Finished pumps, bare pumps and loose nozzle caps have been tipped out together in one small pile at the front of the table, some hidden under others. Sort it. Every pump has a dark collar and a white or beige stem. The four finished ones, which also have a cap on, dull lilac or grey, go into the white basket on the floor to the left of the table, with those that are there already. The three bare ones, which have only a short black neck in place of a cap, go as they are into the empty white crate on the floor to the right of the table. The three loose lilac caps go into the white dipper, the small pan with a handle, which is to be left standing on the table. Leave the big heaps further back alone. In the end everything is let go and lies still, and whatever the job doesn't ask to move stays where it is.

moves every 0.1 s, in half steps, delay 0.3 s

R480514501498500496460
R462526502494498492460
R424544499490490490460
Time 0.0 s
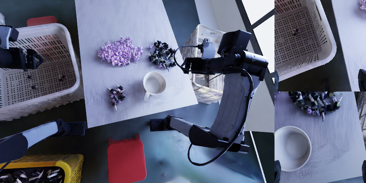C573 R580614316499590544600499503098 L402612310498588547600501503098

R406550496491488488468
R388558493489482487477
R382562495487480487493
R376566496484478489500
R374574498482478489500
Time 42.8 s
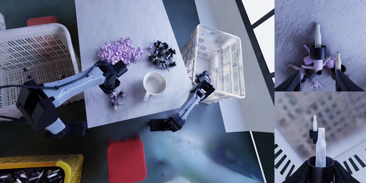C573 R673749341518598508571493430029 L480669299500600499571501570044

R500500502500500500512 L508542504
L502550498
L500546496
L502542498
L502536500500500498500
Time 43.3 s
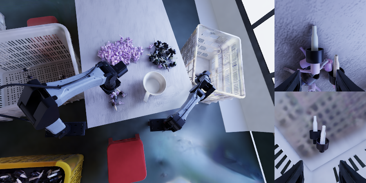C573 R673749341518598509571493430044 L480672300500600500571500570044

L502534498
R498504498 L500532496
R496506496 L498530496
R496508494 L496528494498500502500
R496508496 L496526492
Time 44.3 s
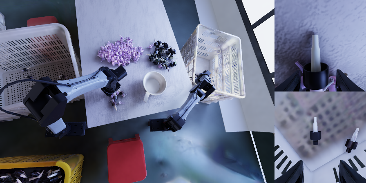C573 R673748342519598509571493430044 L480682299500600500571500570044

R498506496 L496508494
R496506496 L496506494
R498506496 L498504496
R498506496
R498506496
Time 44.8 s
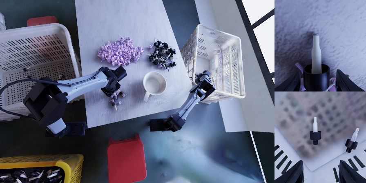C573 R673748342519598509571493430044 L480683299500600499571501570044

R498506496
R498506496
R498506498
R498504498
R498504498
R498504498
R498504498
R498504498
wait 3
L500500498498500500476
L500500498498500500476
L500500500500500500487
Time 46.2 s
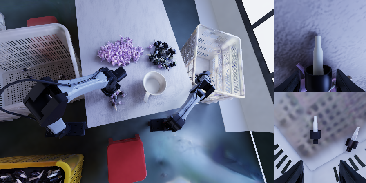C573 R673749341518598509571493430044 L480683299500600499571501570044

L500500498500500500492
L500500500500500500492
L500500498498500500492
L494488494498500502490
L490474490496500504490
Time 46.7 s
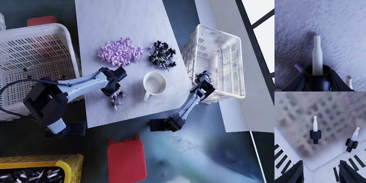C573 R673749342519598509571493430044 L480683299500600499571501570029

L488454489496502506490
L490434492
L490410504502504498490
L484396507504508494490
L447402524508510492490
L412418536512512491490
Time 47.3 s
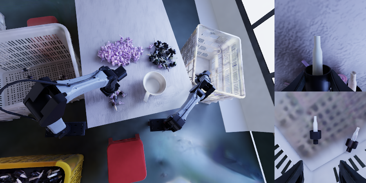C573 R673749342519598509571493430044 L478680297496600496571505570029

L384444543510508492490
L378468537508506496490
L399480526504504498490
L415484520504502498490
L449484512506504496490
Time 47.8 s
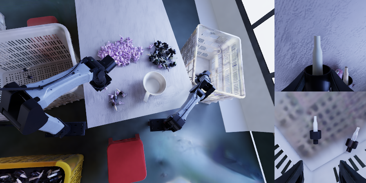C573 R673749342519598509571493430044 L466667303501600501572498570029

L474482505506506496490
L494482504506508496490
L498482506506506496490
L500484504506504496490
L500484504506504496490
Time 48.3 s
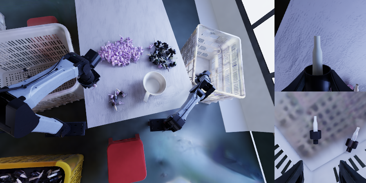C573 R673749342519598509571493430044 L453667306500600500570499571029

L500484504506502496490
L500488504
L500494504
L500500502
hold
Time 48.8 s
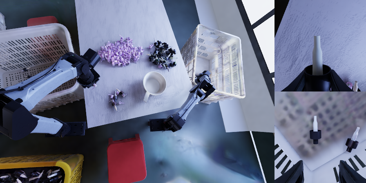C573 R673749342518598509571493430044 L453665306502600503572497569029

hold
R502482500500494498488 L474500505500504500490
R502464502500488498488 L452498508502510502490
R504432502498480496493 L421496511502512504490
R519380519502474490500 L407494512504514504490
R527338525505468488500 L389494515504514504490
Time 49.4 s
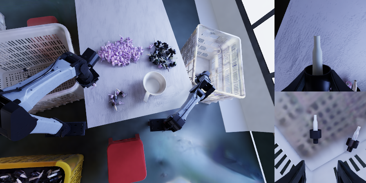C573 R671751340517598507572493431036 L451665306502600503572496569029

R533306531505462486500 L377496515504514506490
R531284527505458486500 L371500516504512506490
R519280517501454488500 L373504518506514506490
R504284504496452490500 L373518524508514508490
R496292496494450492500 L375528530510514508490
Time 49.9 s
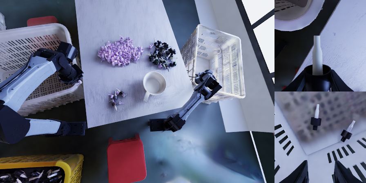C573 R670737339516599506582490444033 L429663310502600505572495569029

R482296489492448492500 L378548533508512508490
R473298487490446492500 L382566535506510508490
R455298482490444492500 L392592533504510506490
R439300479490442490500 L398602534504508506490
R415310474490442490500 L410612532506508506490
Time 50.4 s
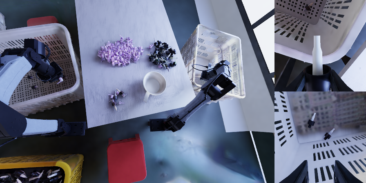C573 R671701340520598510594484469033 L402666313499600509572494569029

R399322467490442490500 L418618532506506506490
R380346459490444492500 L431626529506506506490
R370366454490446492500 L435630529504504506490
R356394446490450494500 L443634525504504504490
R350410445490454496500 L449636524504504504490
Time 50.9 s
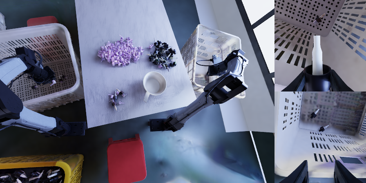C573 R658669337521597511598479503033 L383686315497600508572497570029

R346432441492460498500 L457638520504504504490
R344444441492464498500 L461638518502502504490
R343460435492466500500 L465640518502502504490
R343468433494470500500 L463638520502502504490
R345472431494472502500 L465638518502502502490
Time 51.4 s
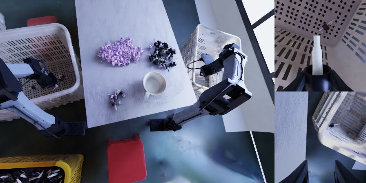C573 R629655328519598510592479534033 L374713316498600505572498569029

R347474429494474502500 L465638514
R347476429494478504500 L470640509500502502490
R347480427492480504500 L476642503498502500490
R349482425492480504500 L478640501496502500490
R351484425494482504500 L480638497
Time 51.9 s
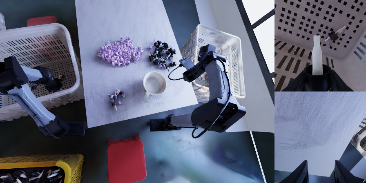C573 R595652317515599508580483557033 L369740317499600503572499569029

R353486425494482506500 L486622491496500500490
R355484429496484506500 L488610489494500498490
R355488433496482508500 L493592488
R353492435496482508500 L497580488
R349502437496480510500 L503568480492502498490
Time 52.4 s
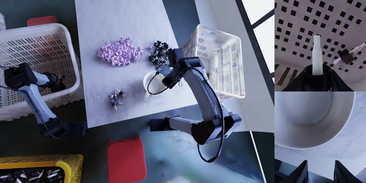C573 R562651306512599506564487576033 L364765318500600501572499570029

R344510445495480512500 L509564476492502498490
R342518449497480516500 L509558474492500496490
R340524455499478518500 L511554474492500496490
R346532457499478518500 L511542474492500496490
R352538459499478516500 L515532473492500498490
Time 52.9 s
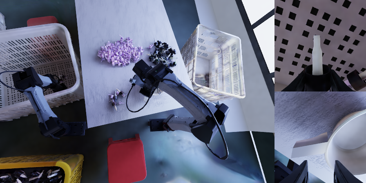C573 R530655293510599504544492590033 L360776320499600502572499569029

R375534466499482516500 L517526473492500498490
R393526471499484514500 L517524473492500498490
R417514478499488512500 L517524475492500496490
R431506481500490510500 L519524473492500496490
R454496488500496510500 L517522477494500498490
